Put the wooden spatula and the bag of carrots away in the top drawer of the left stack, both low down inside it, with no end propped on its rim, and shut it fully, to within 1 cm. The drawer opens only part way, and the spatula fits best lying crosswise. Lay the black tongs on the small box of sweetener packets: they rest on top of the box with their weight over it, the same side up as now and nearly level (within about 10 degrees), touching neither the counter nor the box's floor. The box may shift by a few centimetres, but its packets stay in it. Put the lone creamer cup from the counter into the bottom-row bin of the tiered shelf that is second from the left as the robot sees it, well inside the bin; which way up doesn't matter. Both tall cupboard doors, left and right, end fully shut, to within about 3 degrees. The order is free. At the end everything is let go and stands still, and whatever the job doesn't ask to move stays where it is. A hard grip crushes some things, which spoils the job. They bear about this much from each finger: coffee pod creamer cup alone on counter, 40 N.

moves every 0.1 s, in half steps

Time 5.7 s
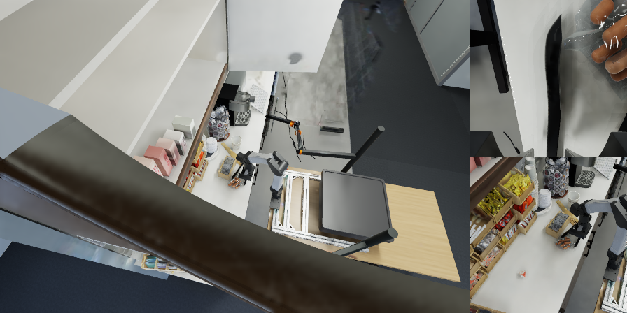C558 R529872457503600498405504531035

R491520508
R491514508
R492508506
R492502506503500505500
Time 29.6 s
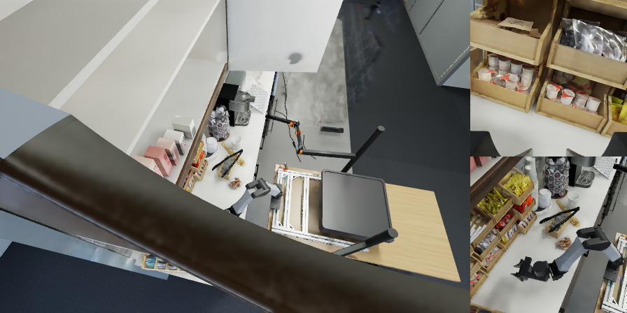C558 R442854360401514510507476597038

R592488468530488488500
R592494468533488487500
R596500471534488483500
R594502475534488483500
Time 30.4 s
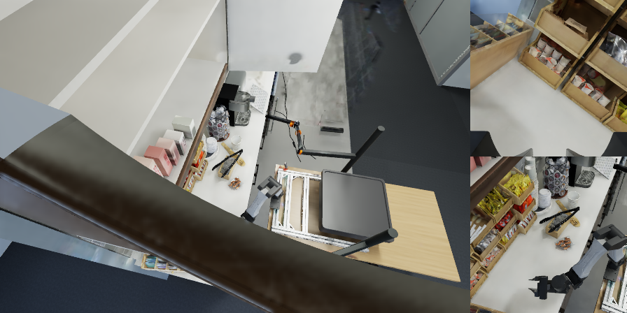C558 R469854345403525498486450585038

R598512484538490482500
R599512487538490482500
R599512489538490482500
R598512491538490482500
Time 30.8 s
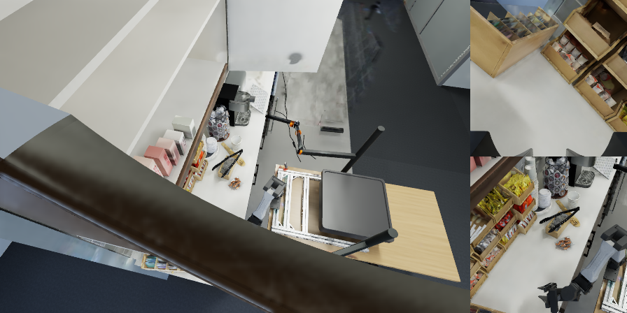C558 R482855337406532494474439575038

R598512492538492482500
R596514492538492482500
R593512489538492484500
R587506485534492485500
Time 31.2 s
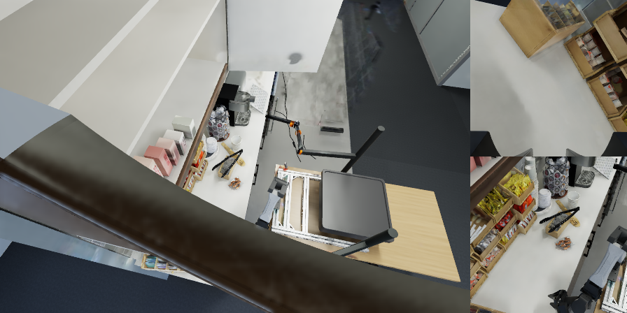C558 R497858332409542492462430560038

R584512484533492487500
R580526488534492485500
R579540491535492485500
R572560496538492484500
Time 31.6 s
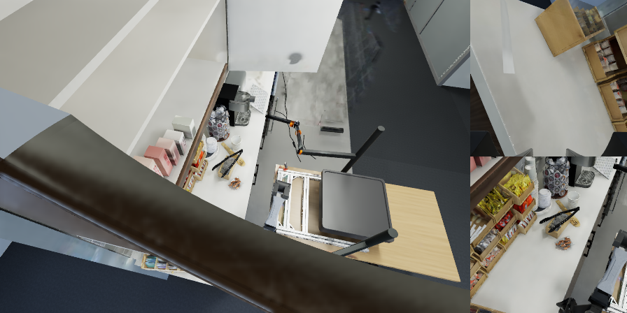C558 R509861325413549490453426548038

R567570498537492486500
R561572497535492487500
R545550502526496491500
R535550500523496492500
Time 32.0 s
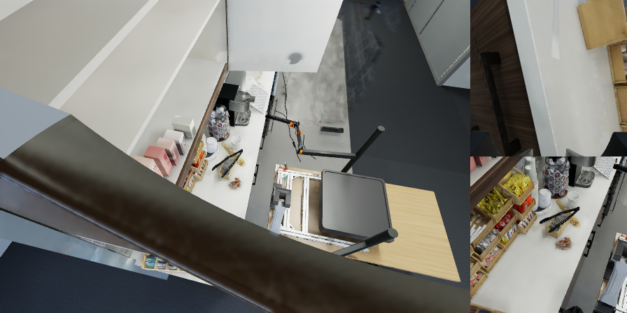C558 R517872323417556494446423533038

R530558496519496493500
R531570492519494491500
R530562496517494492500
R528554496515494492500
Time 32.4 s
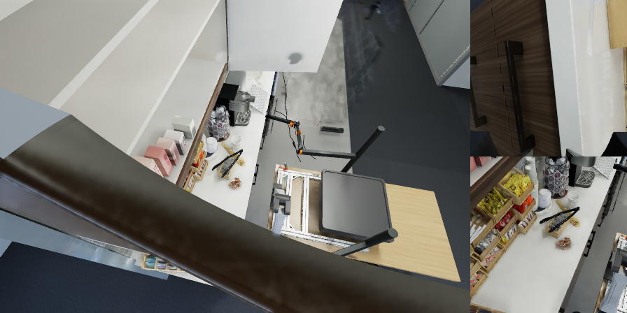C558 R520882322419559497443422524038

R523542492510494493500
R522540490509496492500
R521538493508496494500
R520534497508496494500
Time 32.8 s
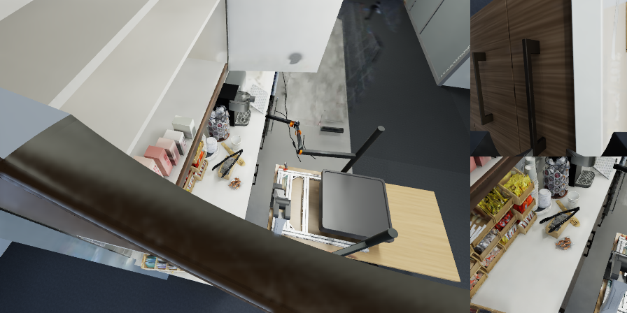C558 R522888320420560498440422520038

R519528499508496494500
R517522499505496495500
R516520496505496495500
R516520496505496495500
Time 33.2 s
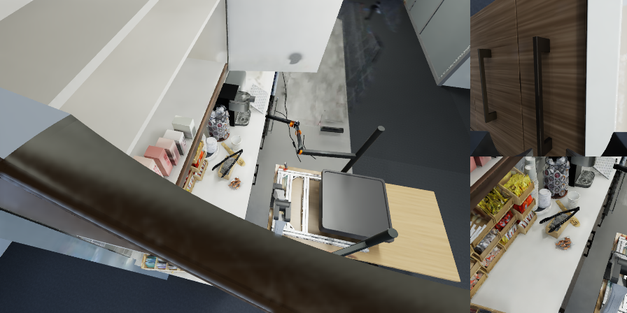C558 R523891320421561498439422517038

R516522496505498495500
R515518498505498495500
R512512501505498495500
R512508503505498497500
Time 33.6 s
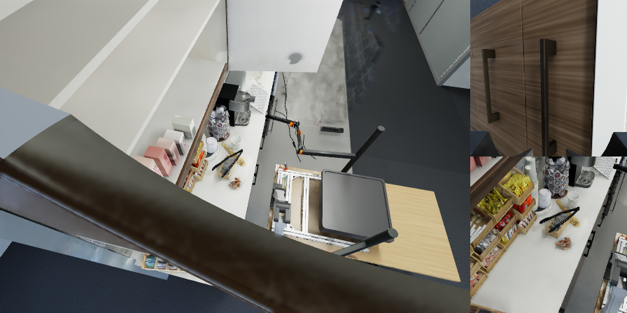C558 R524893319422562498439423516038

R511506505
R511506505
R511506505
R509504505
R507504504
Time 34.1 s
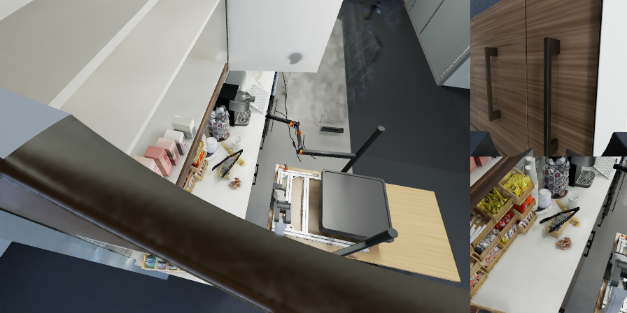C558 R525893319422562498438423514038

R503502503
hold
hold
hold
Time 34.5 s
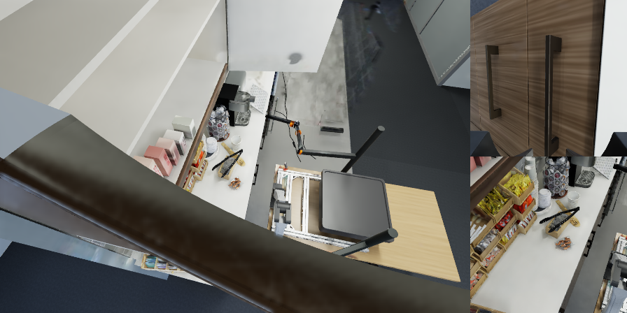C558 R525893319422563499438423514038

hold
R476518497
R455536496
R441548494
R447536495
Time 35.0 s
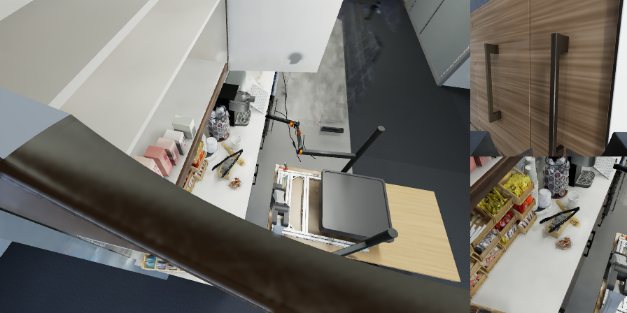C558 R521900320423564501437423513038

R451524490
R457516482493496502500
R460516478493496502500
R465516486496496501500
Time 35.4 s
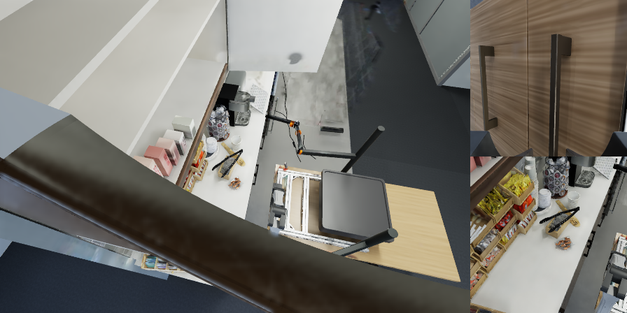C558 R516903319423564500437424513038

R467514493
R470512496
R473510492
R473508492
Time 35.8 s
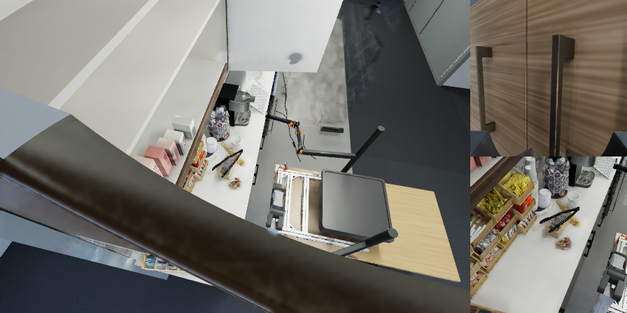C558 R513906319423564499436424513038

R474508495
R476506495
R480504496
R484500498
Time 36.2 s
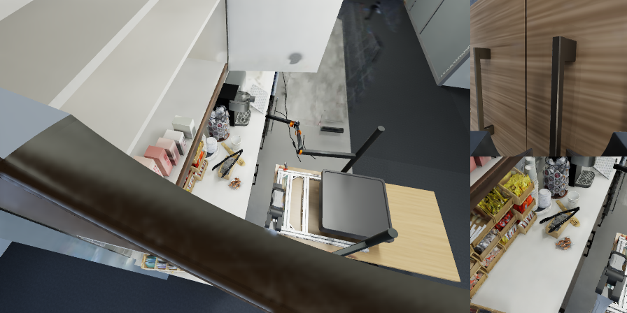C558 R511907318423564499436424513038

R486498498
R486498498
R488498499
R488498499
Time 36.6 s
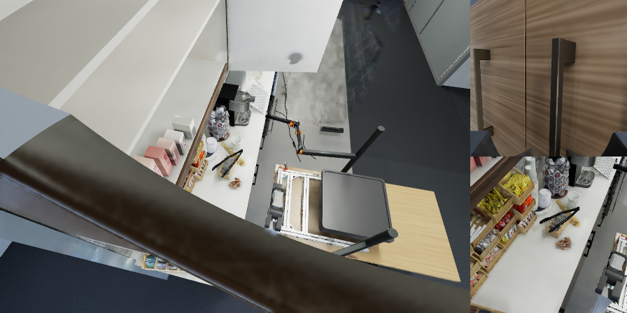C558 R511907318423564498436424513038

R490498499
R494498500
hold
hold
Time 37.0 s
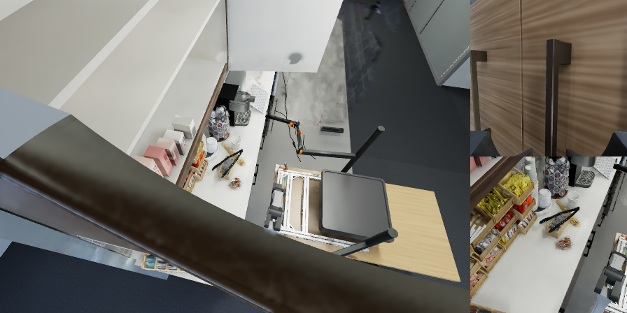C558 R510907318423563498437424514038

hold
R501500502500500500462
R501500502500500500462
R501500502500500500476
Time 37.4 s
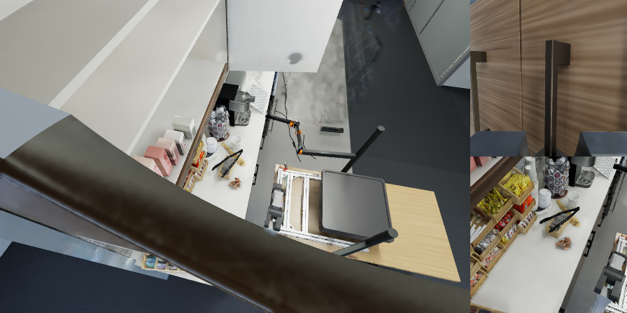C558 R509907318423563498437423514010

R501502502500500500490
R501502502500500500490
R501502502500500500490
R513502499
R524502496
R546502492
R568500488
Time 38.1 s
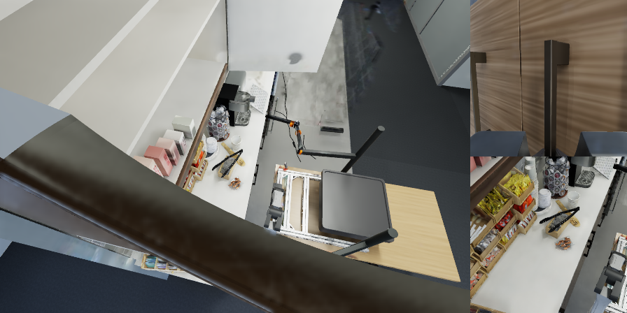C558 R510907318422563498437423515010

R592500483
R610500479
R594500483
R592500483
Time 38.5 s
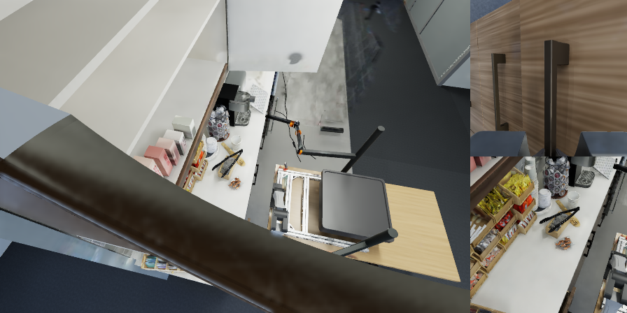C558 R523907315422563497438423515010

R592500483
R584500484
R593500481
R597500482
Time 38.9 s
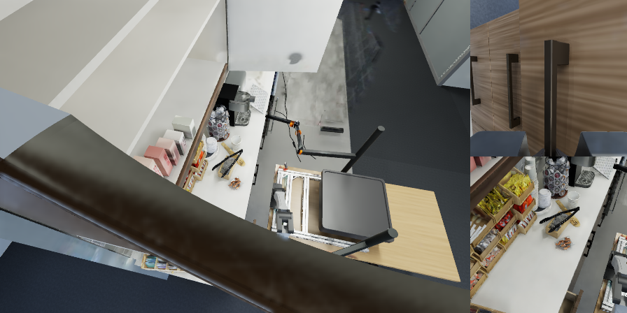C558 R534907312421562499439422514010

R593500481
R573500485
R564500487
R553500490
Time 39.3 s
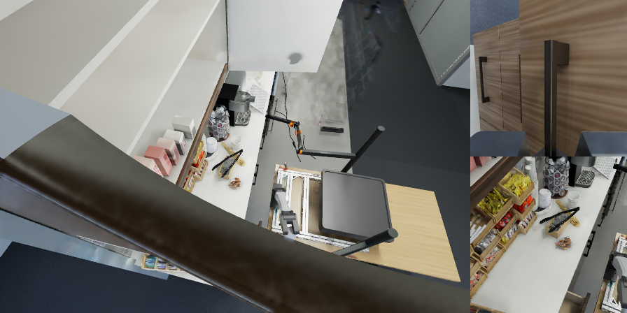C558 R543907310421562498439422514010

R548500491
R548500491
R546500490
R540500493
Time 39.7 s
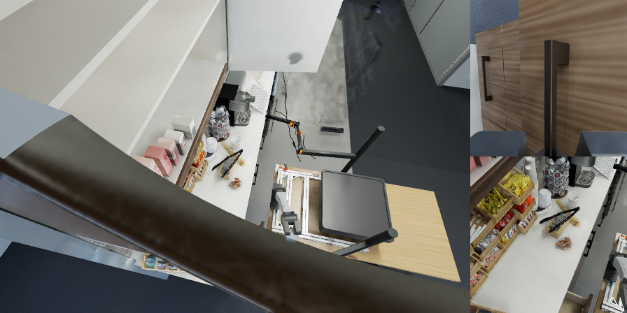C558 R546907309421562499439422514010

R540500493
R538500492
R540500493
R540500493
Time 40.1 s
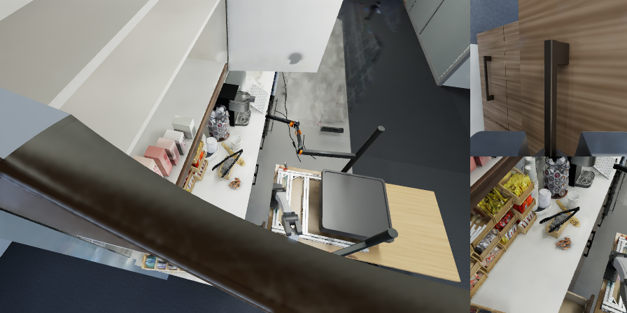C558 R549907309421561499439422514010

R535500493
R531500494
R526500495
R524500494
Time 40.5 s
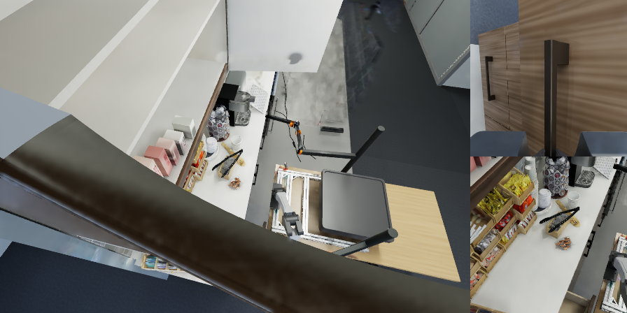C558 R550907308421561499439422514010

R523500494
R518500495
R511500497
R504500499
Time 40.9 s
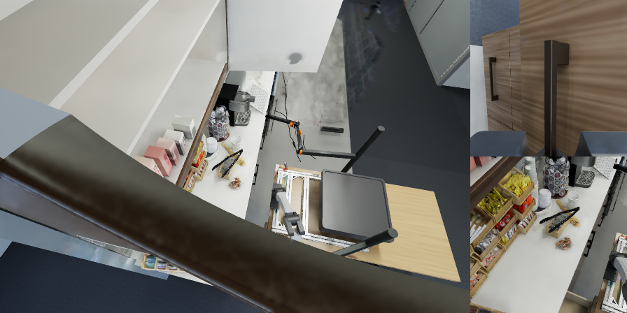C558 R553907308422562498438423514010

hold
hold
R506494500501500498540
R513490499501500498540
R527476499501500498540
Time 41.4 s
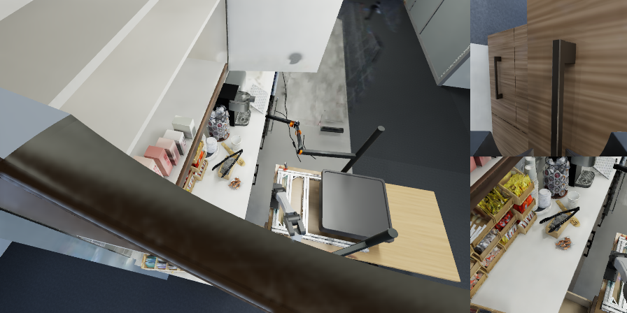C558 R556907307424564497436424514046

R530460502499502504537
R522418510499506504518
R516382517499508504509
R482352532495512496500
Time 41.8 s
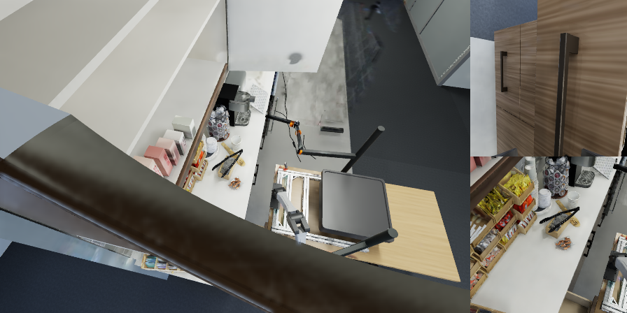C558 R564900309425566499434426512074

R454338543490516491500
R433342560489518487500
R420358571494520486500
R414380584498520485500
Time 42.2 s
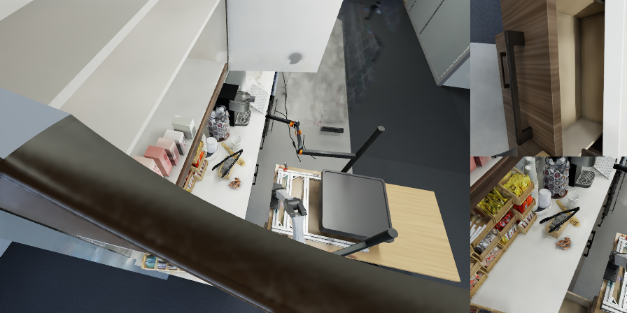C558 R558876316432573499429434524074

R417394593501516484500
R427418596502512484500
R434434593502510486500
R439450589501510488500
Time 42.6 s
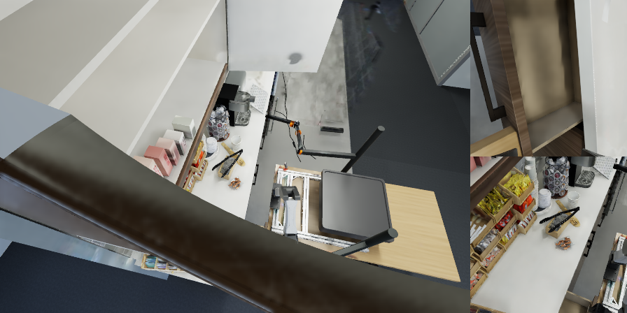C558 R549863329441580503424443532074

R452468565502506492500
R451476569502506492500
R449482577500506492500
R443482592500508492500
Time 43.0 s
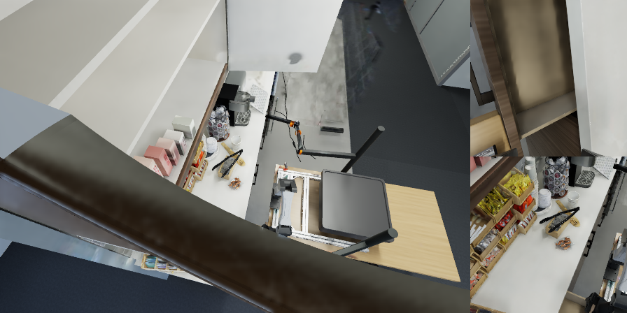C558 R545861339448585506421449535074

R450482567497508495500
R451486561495506496500
R452492567495506495500
R446496587498506493500
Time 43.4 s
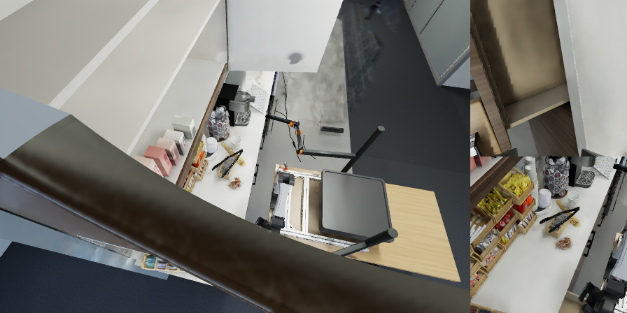C558 R540859349454589507420455540074

R451492569499506498500
R452492565497504497500
R454496568495504495500
R446496589496506493500
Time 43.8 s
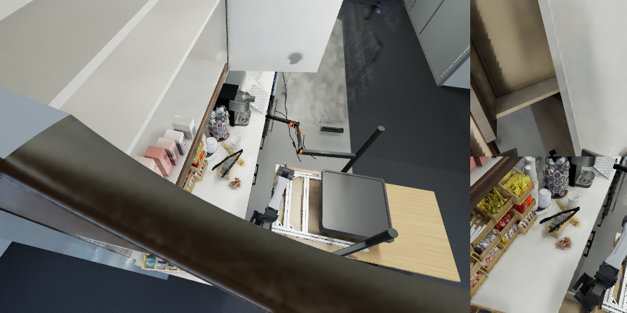C558 R534859359460592507420462546074

R454494572499506498500
R457494569499502498500
R459498571500502494500
R451500592500506492500
